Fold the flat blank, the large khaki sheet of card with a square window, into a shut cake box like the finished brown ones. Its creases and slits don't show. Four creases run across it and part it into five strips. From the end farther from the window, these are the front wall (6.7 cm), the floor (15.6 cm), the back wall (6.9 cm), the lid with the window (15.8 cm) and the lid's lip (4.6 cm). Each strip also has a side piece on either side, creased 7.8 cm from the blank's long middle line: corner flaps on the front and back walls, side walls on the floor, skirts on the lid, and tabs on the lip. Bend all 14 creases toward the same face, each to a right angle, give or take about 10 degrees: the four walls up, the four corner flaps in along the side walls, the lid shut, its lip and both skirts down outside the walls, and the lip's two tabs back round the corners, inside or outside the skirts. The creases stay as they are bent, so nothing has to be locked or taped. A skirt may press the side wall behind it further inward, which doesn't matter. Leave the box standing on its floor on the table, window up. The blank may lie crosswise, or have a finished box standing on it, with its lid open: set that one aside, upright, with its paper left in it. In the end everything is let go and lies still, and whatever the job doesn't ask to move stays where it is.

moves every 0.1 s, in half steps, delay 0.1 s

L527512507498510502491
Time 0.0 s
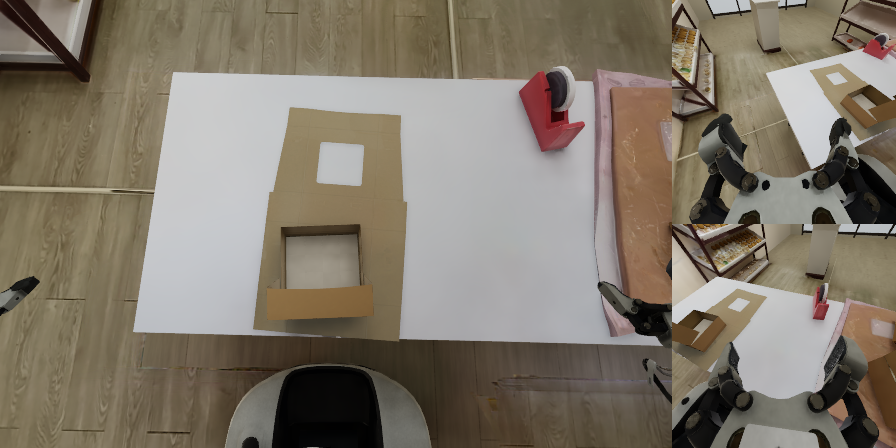C574 R609649283464526590593502536121e594661164 L385645283536527589593497464120e412666180

L554524514497518506491
L567530518495522507494e481488478
L544518513497514504500e472482469
L545524509495516507491
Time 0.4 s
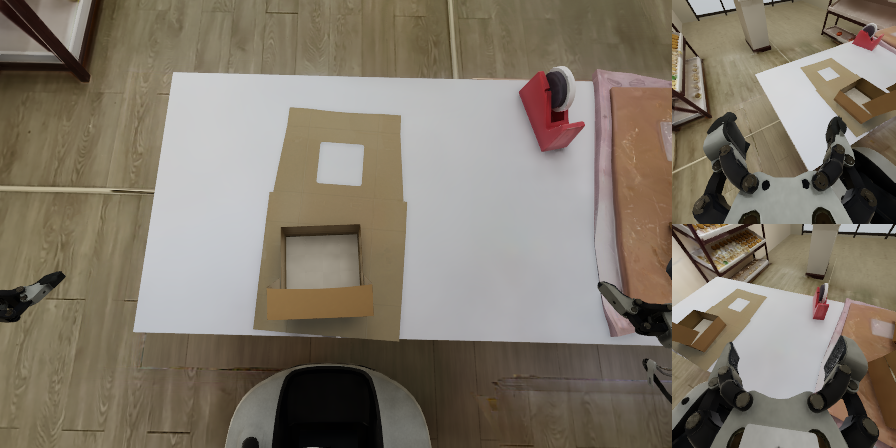C574 R609649283464526590593502536121e594661164 L395648286544530585589500454112e411666179

L558530511493520507491
L568530516495522507494
L544518513497514504500e470482488
L546518513497514504491e464478486
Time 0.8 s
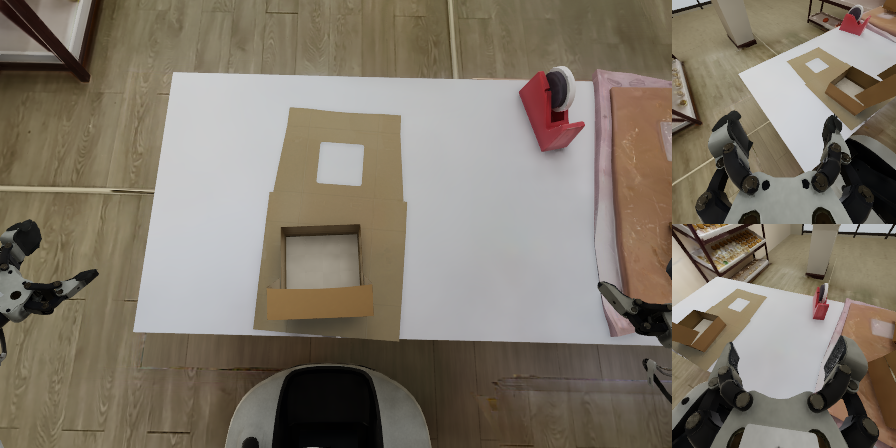C574 R609649283464526590593502536121e594661164 L405653289553534578582502443103e407664178

L556532511493520509491
L568534514495524507494
L544518511497514504500
L544518513497514504491e473486509
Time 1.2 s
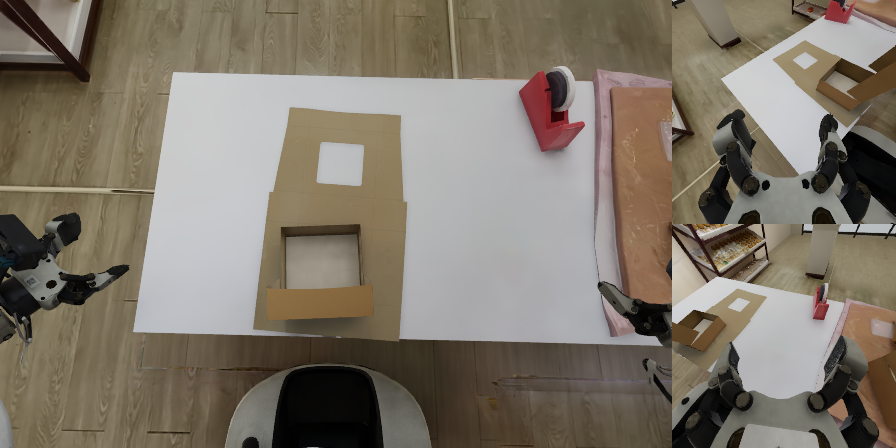C574 R609649283464526590593502536121e594661164 L417658291561540569574503433094e402661179

L556524515497520506491e464482517
L568532516495524507494
L544520511497514504500
L544516513497514504491
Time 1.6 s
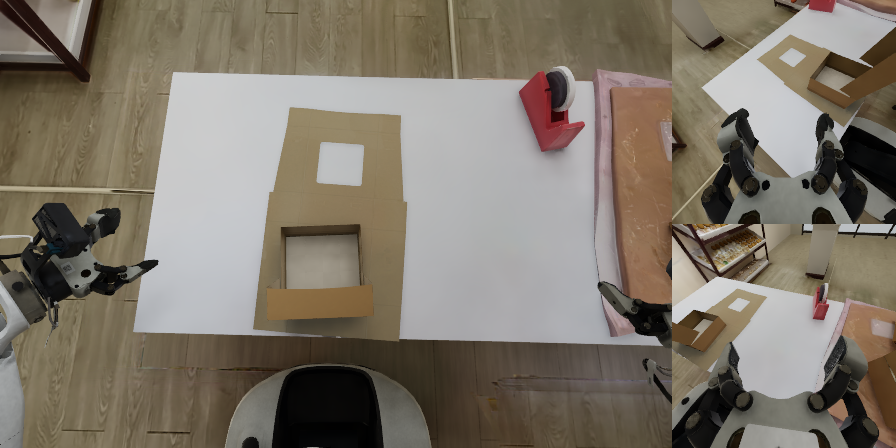C574 R609649283464526590593502536121e594661164 L428663294567544560565504424086e397659183

L554524516495520507491e464480533
L567528518495524509495e459474541
L541520509497514506500
L544518511497514504491
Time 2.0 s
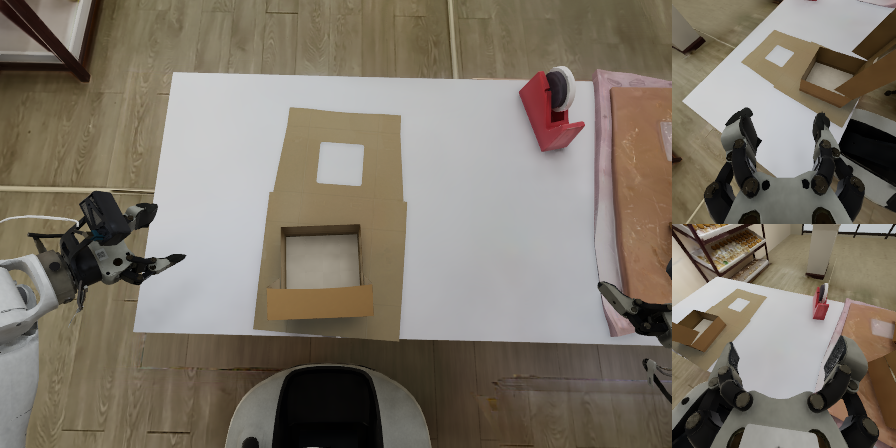C574 R609649283464526590593502536121e594661164 L438667297572549550554505416077e392656190

L554524516497518506491e478482547
L567528518495522507494e475476559
L542518511497516504500
L542518513497516504491
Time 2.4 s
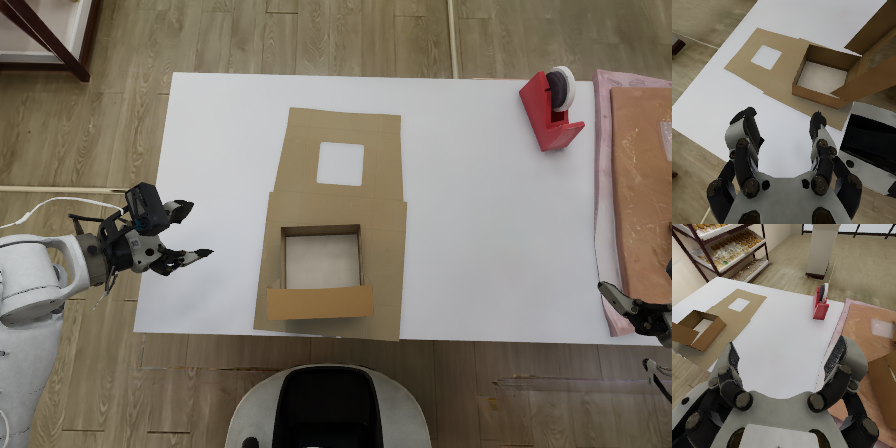C574 R609649283464526590593502536121e594661164 L449672299576552539543504410069e389654199

L555524517497518506491e493484559
L567526520497522508494e496482569
L540518511497514506500
L542516513497514506491
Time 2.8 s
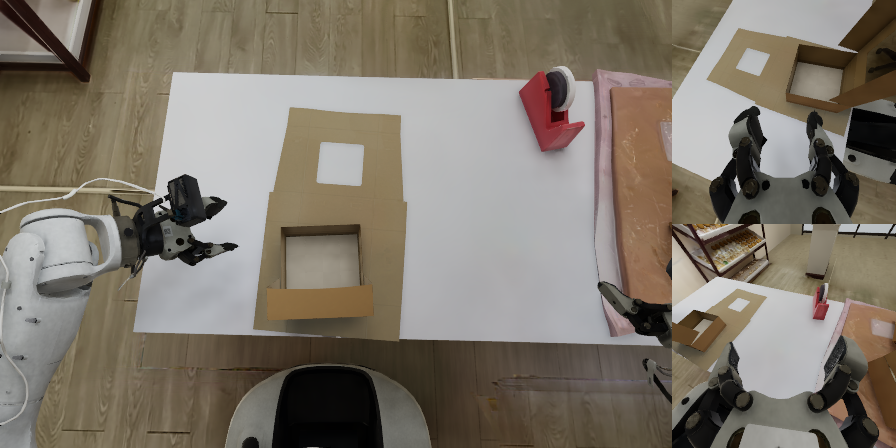C574 R609649283464526590593502536121e594661164 L459676302577556528532504405060e390652210

L554524516497518506491
L569524520497522506494e519484576
L544516515497514504500e501474554
L540518513497514506491
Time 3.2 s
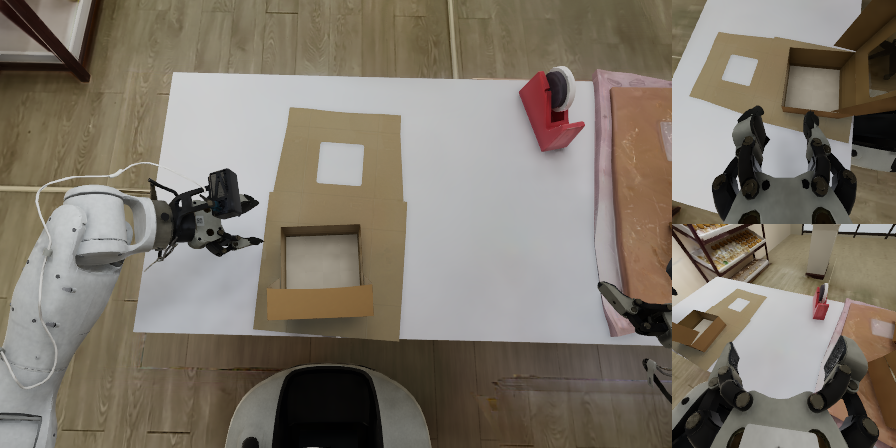C574 R609649283464526590593502536121e594661164 L469680304578560518521502402052e393650220

L552526516495520507491
L563524519497522506495e510444583
L534518516499514508500
L525522509499506506500
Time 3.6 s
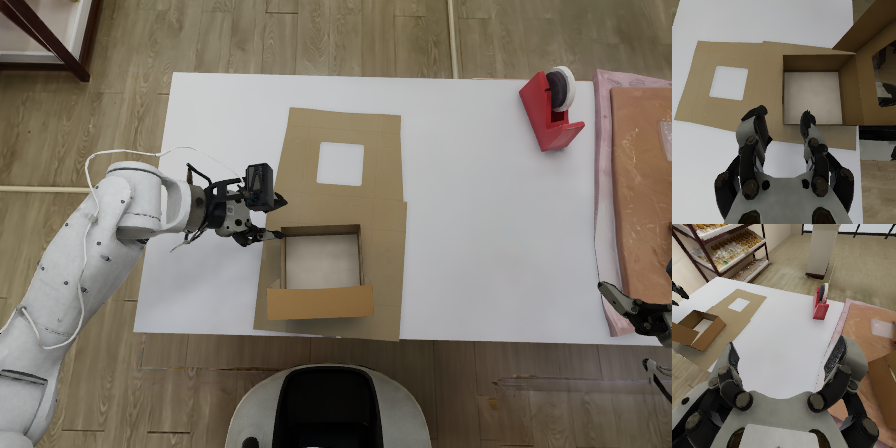C574 R609649283464526590593502536121e594661164 L480685307577564506508500400043e395643232

L527524505
L528524501e508490517
L522520501e500482516
L512518503
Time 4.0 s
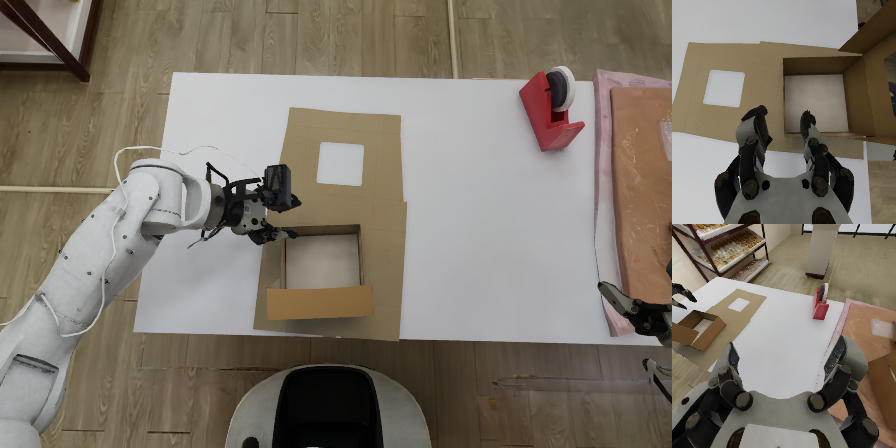C574 R609649283464526590593502536121e594661164 L485689308577564505507500400043e398642236

L510512503
L512510501
L510510501e498482514
L510510501e496476517
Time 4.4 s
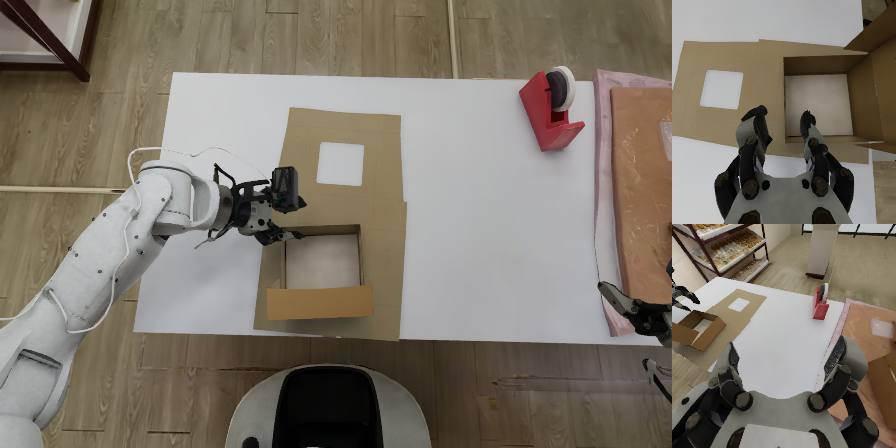C574 R609649283464526590593502536121e594661164 L488692308577564505507500400043e398641238

L504510503
L504508501
L504504501
Le501490508
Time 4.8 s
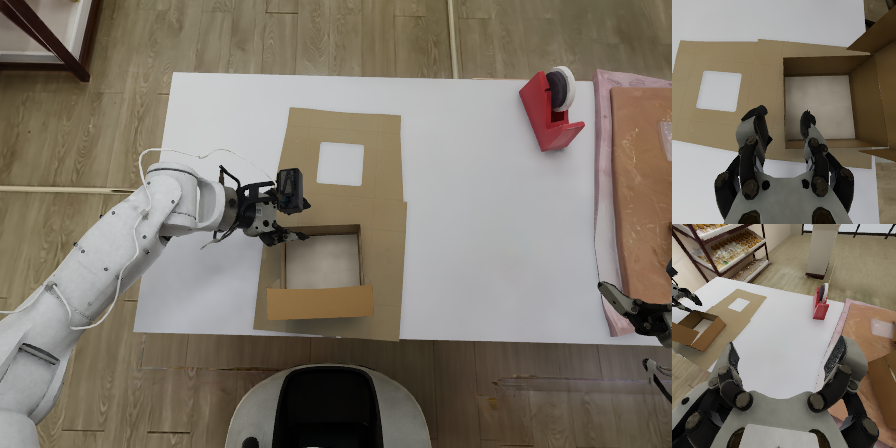C574 R609649283464526590593502536121e594661164 L488693308576564505507500400043e398639240

Le499490506
hold
hold
hold
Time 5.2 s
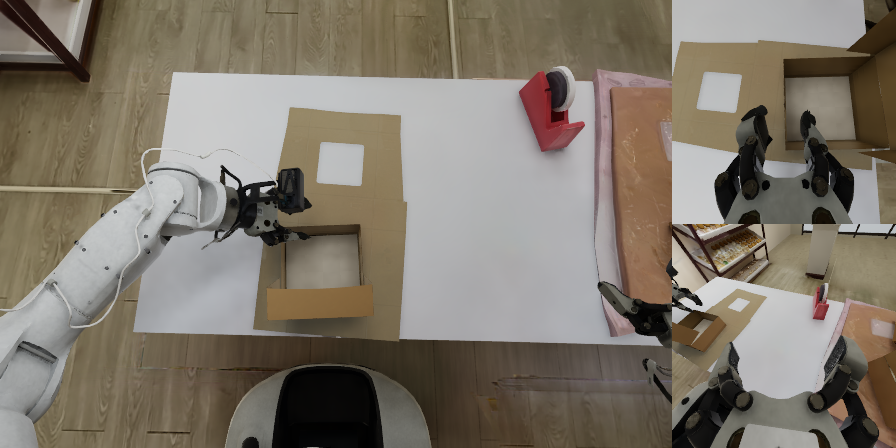C574 R609649283464526590593502536121e594661164 L489693308577564505507500400043e398638240

hold
hold
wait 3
L506516501500502500500
L512534501
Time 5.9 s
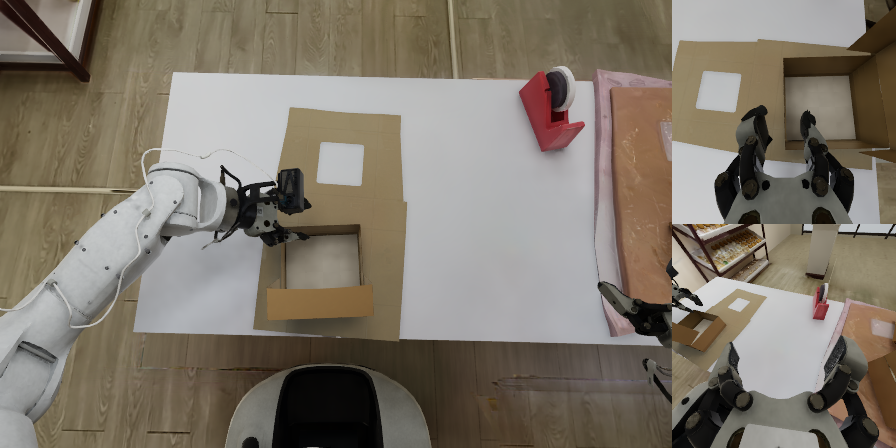C574 R609649283464526590593502536121e594661164 L489694309576564505507500400043e399638241

L518542498500502500493
L516540496498502500493e516500512
L511530495498502500495e510490515
L502514500500502502481
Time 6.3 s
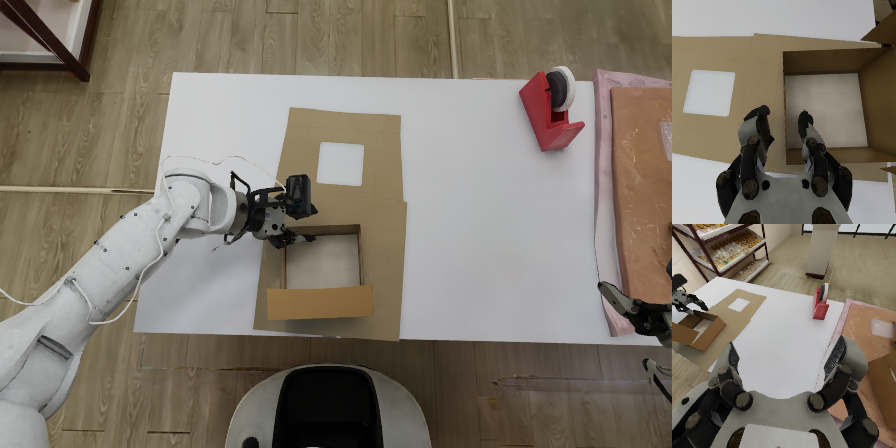C574 R609649283464526590593502536121e594661164 L491702308577564504506500400037e402639242

L502504500500502500481
L502500500500500500488
hold
hold
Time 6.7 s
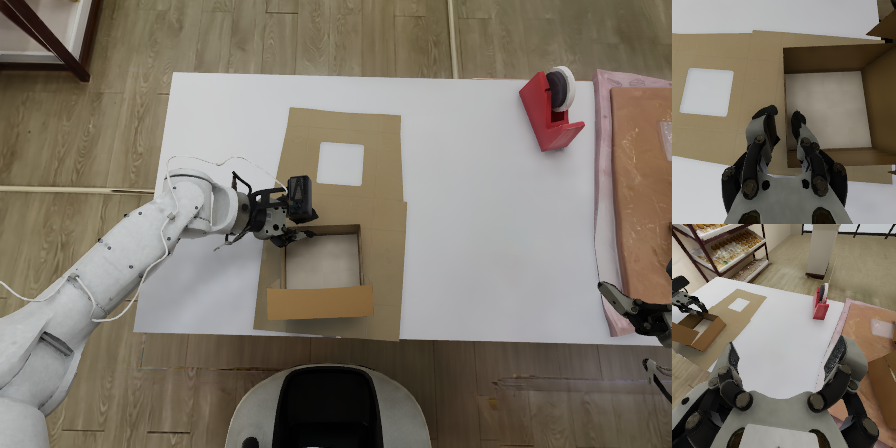C574 R609649283464526590593502536121e594661164 L491702309576564504505500400018e402638243

hold
hold
L502502498500500500482
L500500500500500500482
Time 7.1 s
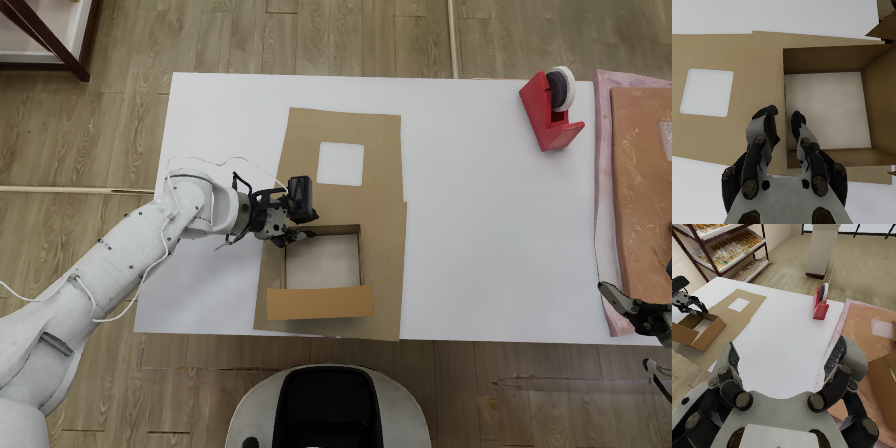C574 R609649283464526590593502536121e594661164 L492702309576564504505500400008e402638243

L500500500500500500492
hold
hold
hold
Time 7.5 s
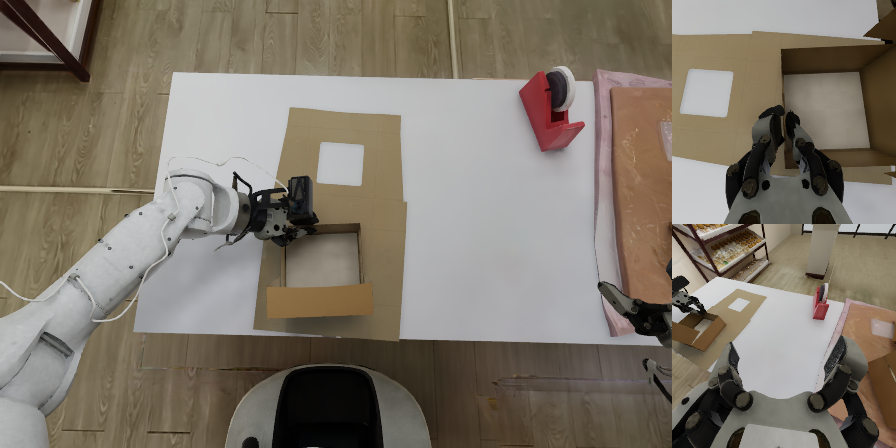C574 R609649283464526590593502536121e594661164 L492702309576564504505500400002e402638243

L500478500
L500456500
L502462504
L503482506
hold
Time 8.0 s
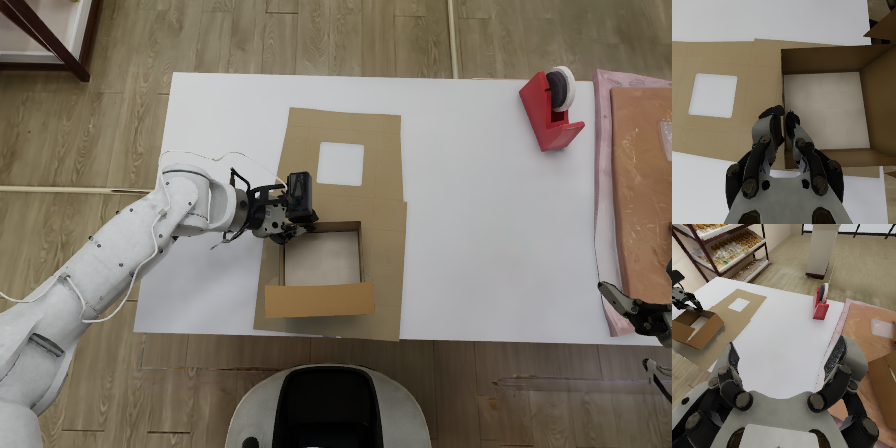C574 R609649283464526590593502536121e594661164 L492697308576565504505500400002e400637243

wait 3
L478498521500484500498
L456500540500468500498
L443504545500464500498
L447502543500464500498
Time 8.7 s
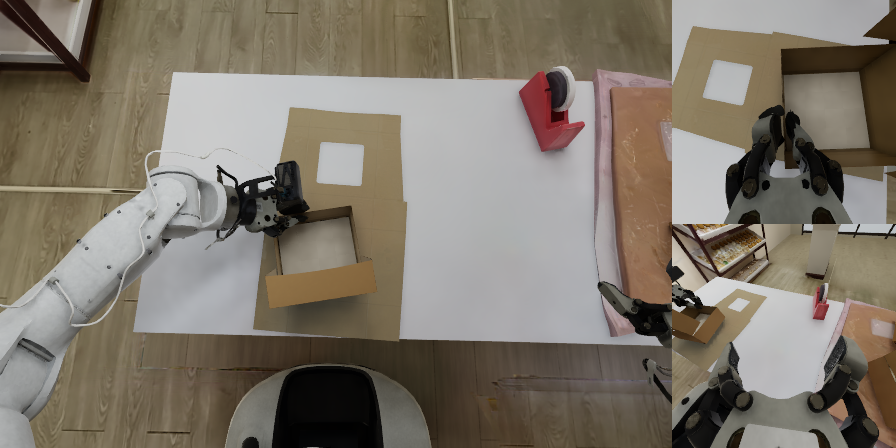C574 R609649283464526590593502536121e594661164 L485697315574564518523500403002e396636240

L449502545500462500498
L449502543500462500498
L449502541500464498498
L447502543500464498498
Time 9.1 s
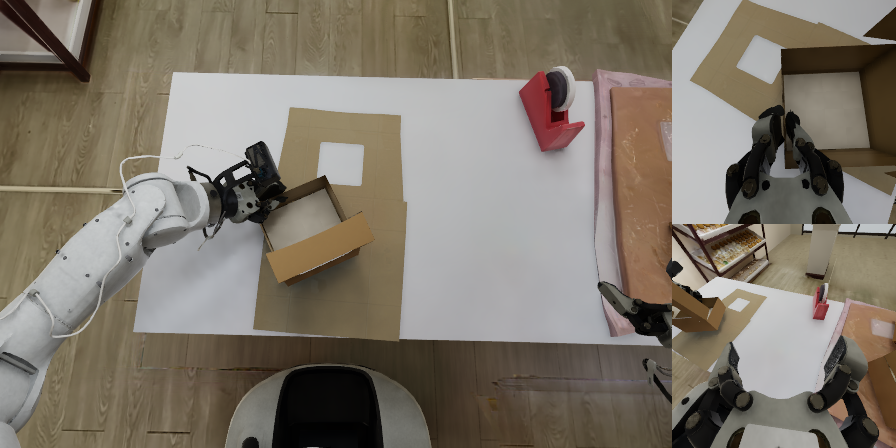C574 R609649283464526590593502536121e594661164 L475697324568564535546500411002e393637236

L447504543498462500498
L447502543498462500498
L449500543500464500498
L447502545500464500498
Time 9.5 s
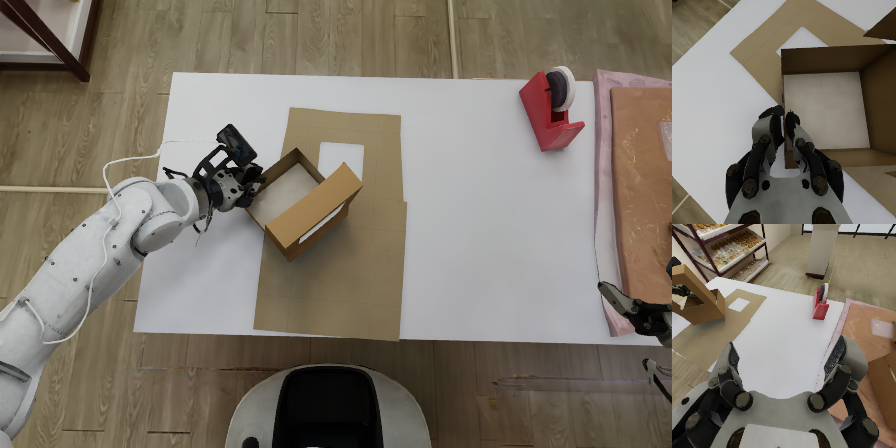C574 R609649283464526590593502536121e594661164 L463697335554564554571500430002e391638234

L449502543500464500498e509520491
L449504545500462500498e513522494
L451504544500462498498
L449502545500464498498
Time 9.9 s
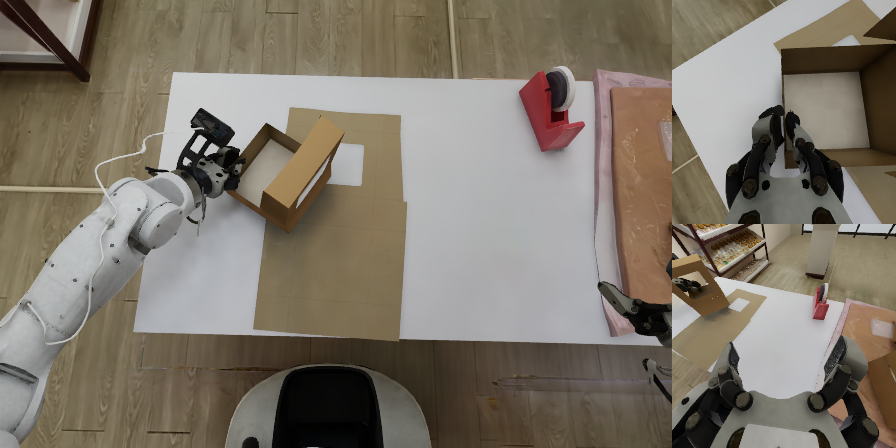C574 R609649283464526590593502536121e594661164 L452697345537564567587501451002e393640233

L449502545500462498498
L449502545500462500498
L449502545500464500498
L449498547500464500498
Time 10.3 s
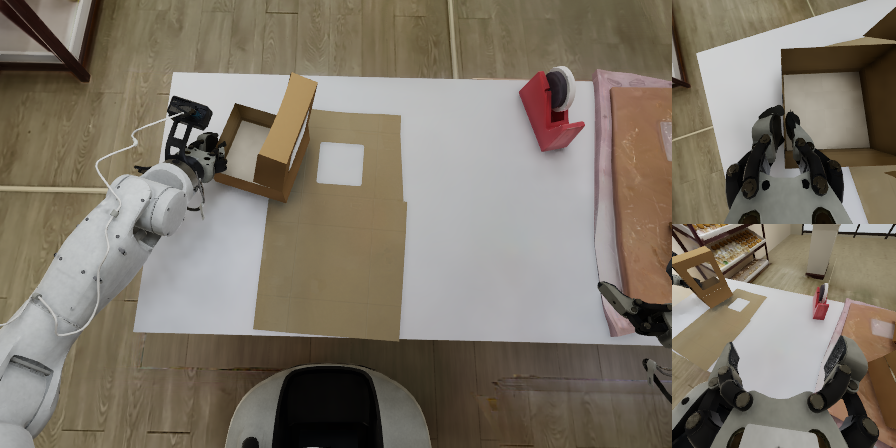C574 R609649283464526590593502536121e594661164 L442698352520564574596500474002e396642235

L447498547500462500498
L450496549500462498498
L450498549500462498498
L448498549502462500498e556502533
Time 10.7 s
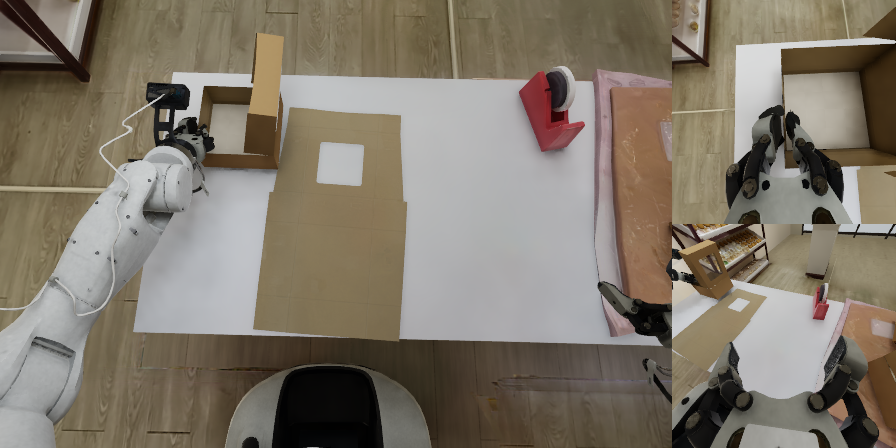C574 R609649283464526590593502536121e594661164 L431698362500565576600500501002e404642240

L461508547502474500498e561498535
L475524545500484498498
L485524526500492500498
L495518509
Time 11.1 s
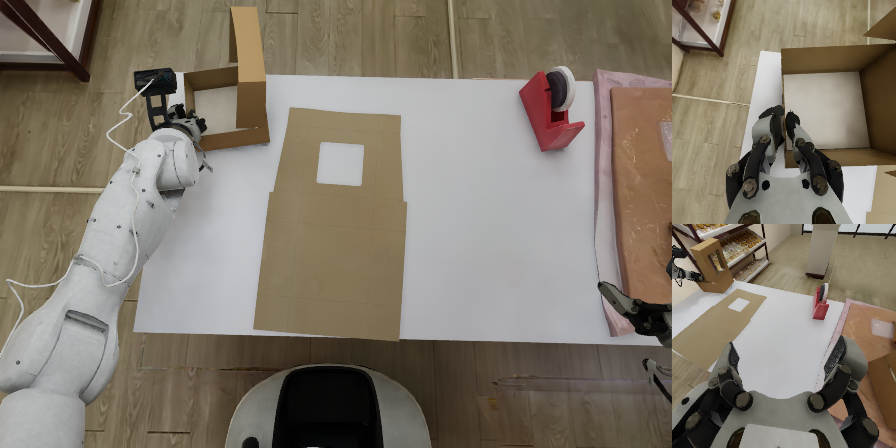C574 R609649283464526590593502536121e594661164 L424701370487564575599499517002e414642247

L498510502500500500516
L500504502500500500516
L500498502500500500513
hold
